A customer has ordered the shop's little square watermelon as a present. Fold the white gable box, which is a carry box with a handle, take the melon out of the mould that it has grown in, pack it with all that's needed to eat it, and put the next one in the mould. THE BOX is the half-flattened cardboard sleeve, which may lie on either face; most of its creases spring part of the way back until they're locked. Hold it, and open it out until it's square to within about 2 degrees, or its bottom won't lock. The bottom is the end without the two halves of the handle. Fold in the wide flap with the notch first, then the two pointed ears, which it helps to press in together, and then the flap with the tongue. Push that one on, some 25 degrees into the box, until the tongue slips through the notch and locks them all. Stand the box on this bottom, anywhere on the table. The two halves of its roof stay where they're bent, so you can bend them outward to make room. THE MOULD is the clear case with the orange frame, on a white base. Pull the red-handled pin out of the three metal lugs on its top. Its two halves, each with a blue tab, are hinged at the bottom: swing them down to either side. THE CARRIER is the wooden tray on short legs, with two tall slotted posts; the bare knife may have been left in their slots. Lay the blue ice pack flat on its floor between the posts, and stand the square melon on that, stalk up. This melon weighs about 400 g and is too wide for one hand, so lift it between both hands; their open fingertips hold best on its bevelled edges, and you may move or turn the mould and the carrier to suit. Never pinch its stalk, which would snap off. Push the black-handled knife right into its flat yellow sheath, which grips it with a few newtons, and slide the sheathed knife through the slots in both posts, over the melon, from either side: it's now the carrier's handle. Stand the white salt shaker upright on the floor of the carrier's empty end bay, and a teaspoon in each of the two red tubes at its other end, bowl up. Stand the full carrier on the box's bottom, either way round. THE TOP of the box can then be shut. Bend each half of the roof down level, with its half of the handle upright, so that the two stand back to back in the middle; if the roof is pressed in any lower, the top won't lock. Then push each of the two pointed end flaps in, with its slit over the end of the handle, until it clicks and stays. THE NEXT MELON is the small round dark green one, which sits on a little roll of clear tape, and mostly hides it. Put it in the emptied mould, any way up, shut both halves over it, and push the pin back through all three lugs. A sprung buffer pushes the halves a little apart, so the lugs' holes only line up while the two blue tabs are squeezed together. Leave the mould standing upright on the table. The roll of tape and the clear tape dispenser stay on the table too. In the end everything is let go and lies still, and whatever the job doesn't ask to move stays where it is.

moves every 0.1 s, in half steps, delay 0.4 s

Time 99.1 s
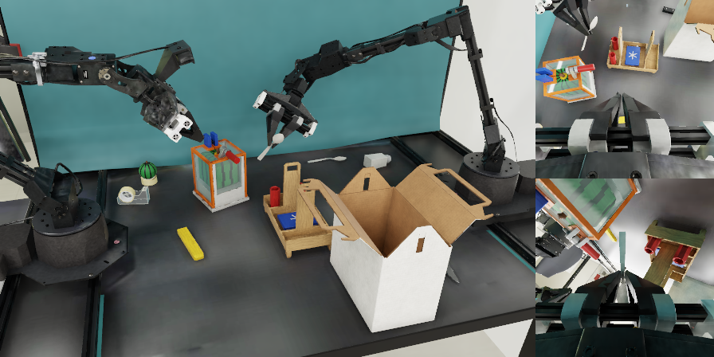C529 R503620497457563435587549490005 L469594461565570529540500408000

R506490471463514477496
R504488470463514477496
R507494469463512475496
R506494473465510476496
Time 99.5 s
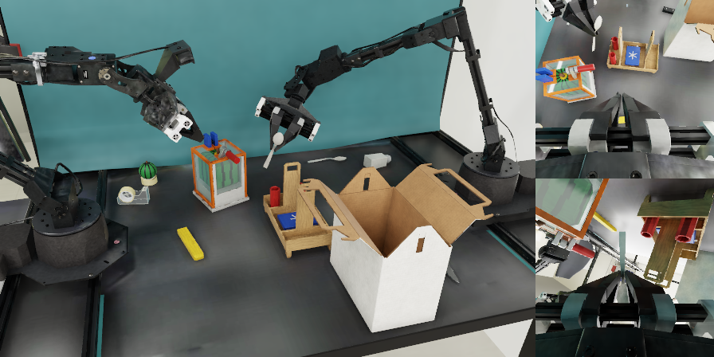C529 R506620491458553426591529469005 L469594461565570529540500408000

R504494478475506485496
R500498485488504492496
R499504489492502498496
R499508489494500498496
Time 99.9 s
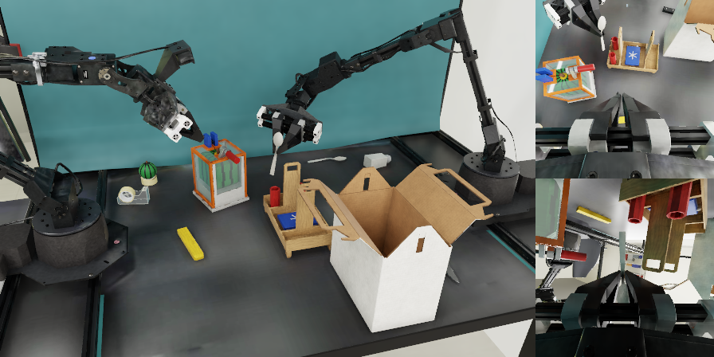C529 R507620487459545421591509459005 L469594461565570529540500408000

R498510491
R498510491496500499496
R498508491
R498502491
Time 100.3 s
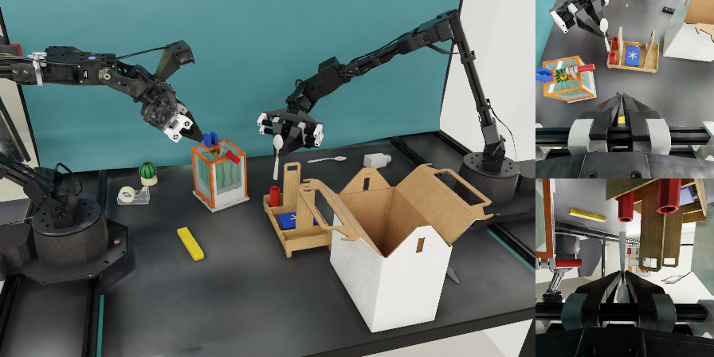C529 R508622485460541418590499456005 L469594461565570529540500408000

R498496493
R498494493
R498492493
R497492495
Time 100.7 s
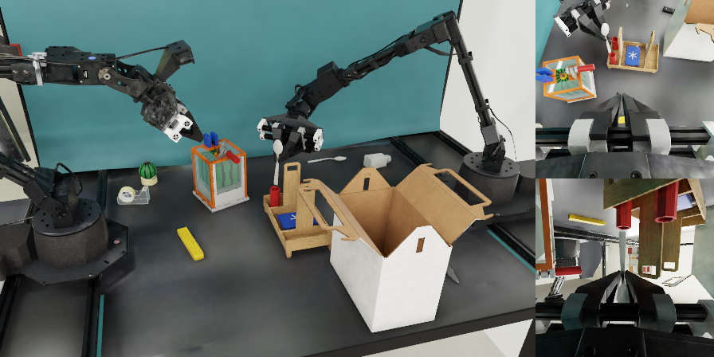C529 R508624485460541418589498455005 L469594461565570529540500408000

R498492493
R499492496
R499494496
R501496498
R500496500
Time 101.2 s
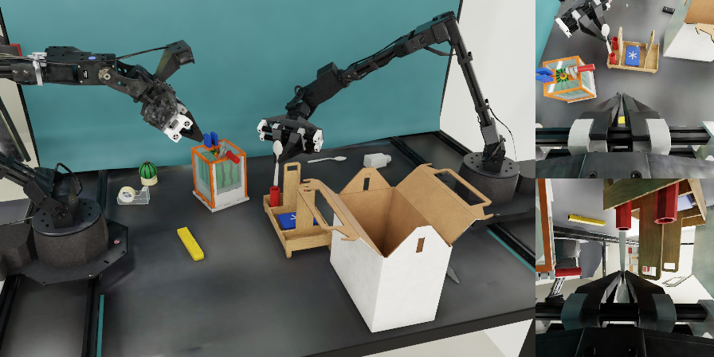C529 R508624484460541418589498455005 L469594461565570529540500408000

R500496500
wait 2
R499496498
R495494495499500498496
R495492495
R497496497
R496496501
R497496503
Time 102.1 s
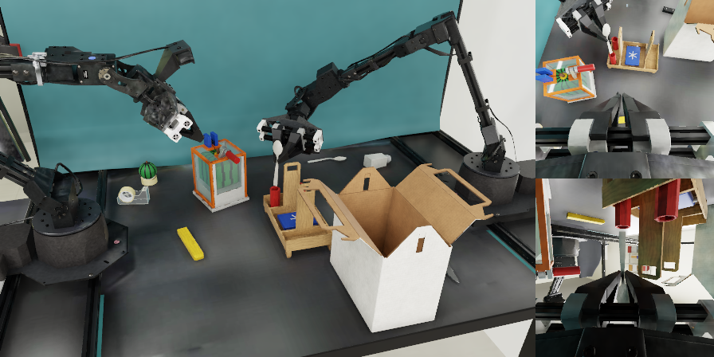C529 R508624484460540417590498456005 L469594461565570529540500408000

R495494503
R495496503
R498498501
hold
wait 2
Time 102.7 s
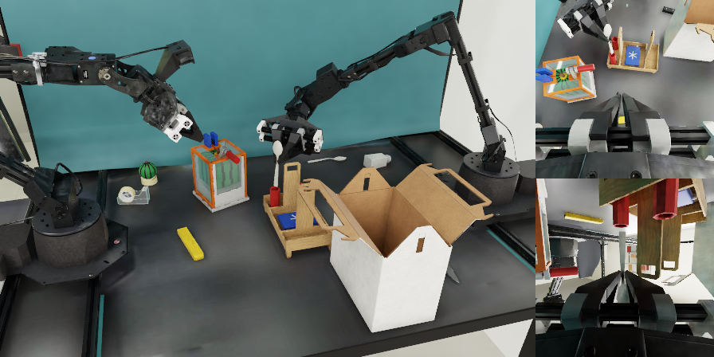C529 R508623483461540417590497456005 L469594461565570529540500408000

R499506502
R500516500501500498496
R502532501
R502546501
R502554499
R504562499
R507562498
R507560498
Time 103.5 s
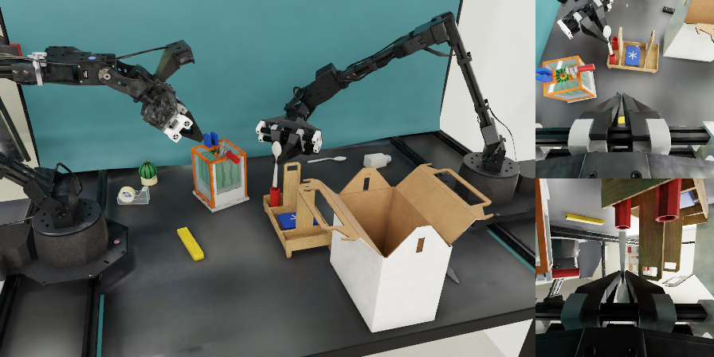C529 R507625483460540417590497456005 L469594461565570529540500408000

R507544498
R507528498
R507518496
R507518498
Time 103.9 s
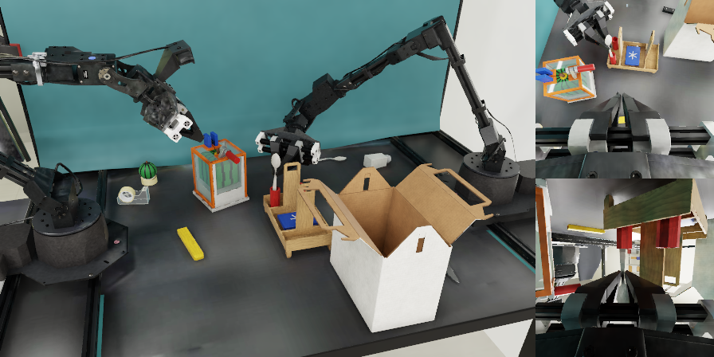C529 R507634483460540418590498456005 L469594461565570529540500408000

R507512498497500495529
R504508499499500498529
R502502499498500499521
hold
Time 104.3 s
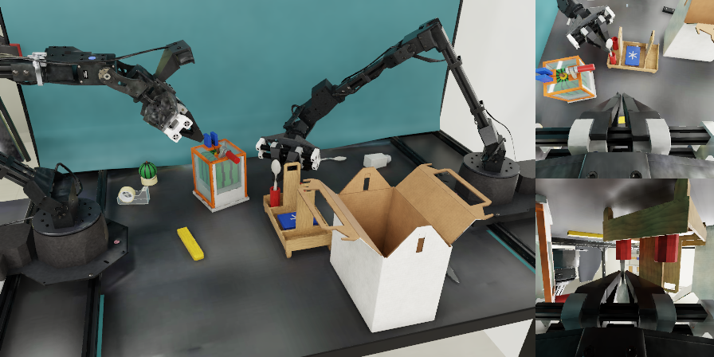C529 R507636483461540417590497456005 L469594461565570529540500408000

hold
hold
hold
R509500526
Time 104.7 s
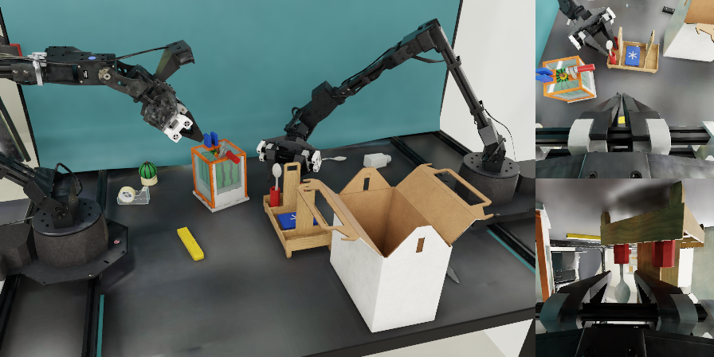C529 R508637483461540417590496456032 L469594461565570529540500408000

R521502550
R529502573503504497500
R534502586504508493500
R536502581506508493500
R538498573510516486500
R539496567514524479500
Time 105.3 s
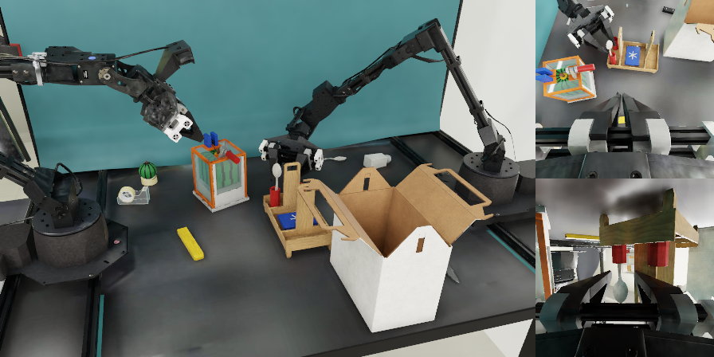C529 R511638488462540417590495456032 L469594461565570529540500408000

R541496568519530476500
R543500570521532477500
R542500572521534477500
R544502573521536477500
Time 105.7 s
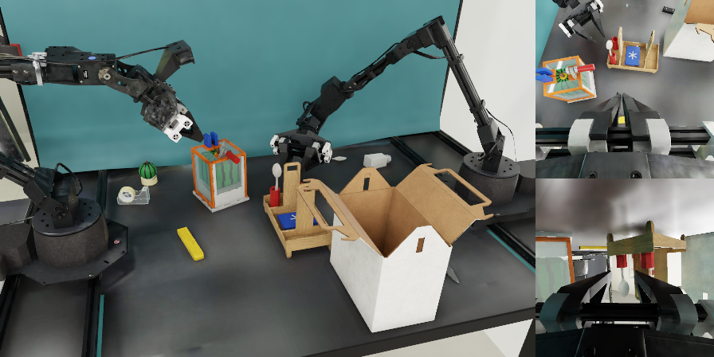C529 R518640501459548422585488448032 L469594461565570529540500408000

R546502573521536479500
R545504575521536479500
R545504575520536481500
R547506576520538481500
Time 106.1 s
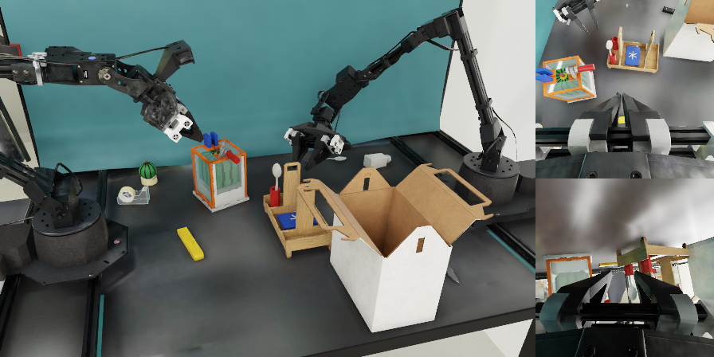C529 R525641510455561435573483434032 L469594461565570529540500408000

R549506576521538483500
R549506576521538483500
R551506577521538485500
R551506577520538487500
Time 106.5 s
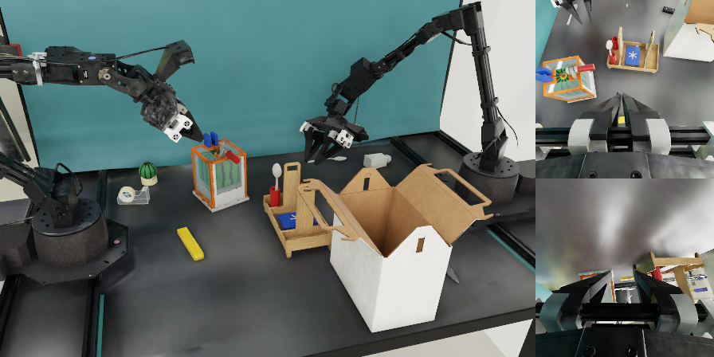C529 R534643523452575454552482416032 L469594461565570529540500408000

R534502555515526492500
R530500550514524494500
R526500547512522493500
R528502547512522495500
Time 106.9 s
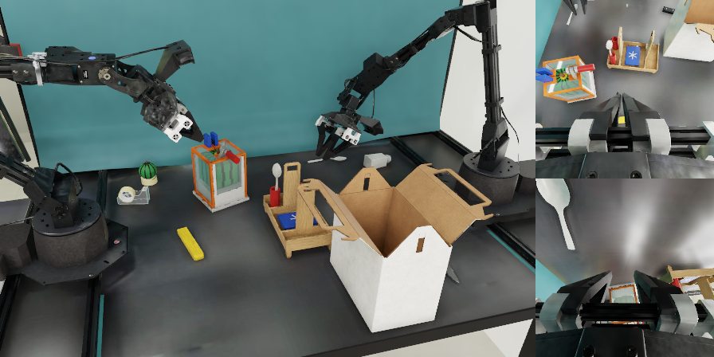C529 R542645535452584474530488405032 L469594461565570529540500408000

R525500542512520495500
R521498537509518496500
R517498530509514498500
R514498525507510498500
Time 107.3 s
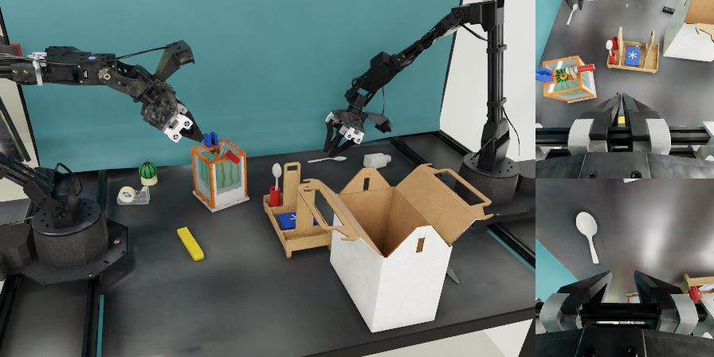C529 R546646541453587485518493402032 L469594461565570529540500408000

R514498525507510498500
R512496524506510500500
R512496524506510500500
R512496522506510500500
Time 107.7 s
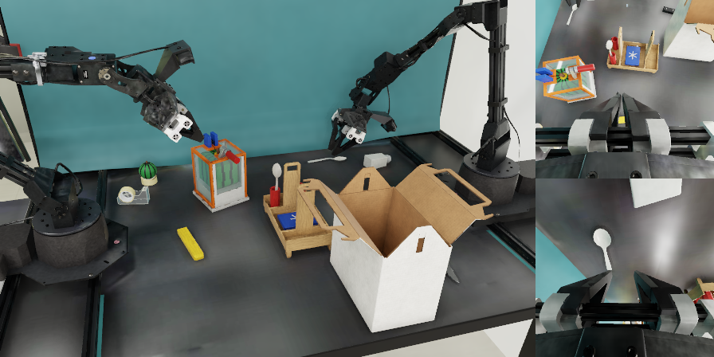C529 R549647545454589492510496401032 L469594461565570529540500408000

R510496517504506499500
R507496512
R504494509
R502496509
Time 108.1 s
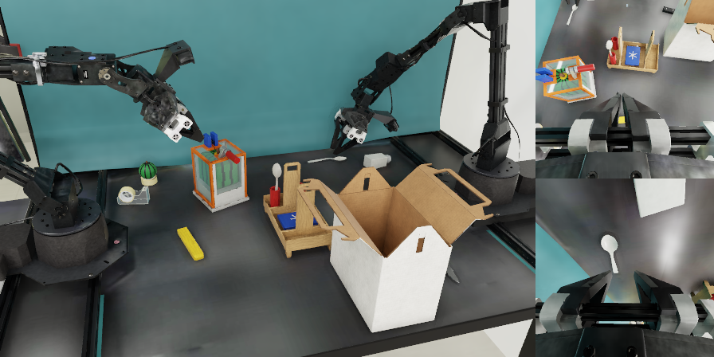C529 R551648548455589496505498400032 L469594461565570529540500408000

R502496509
R502496509
R502496507
R502494507
R501498504
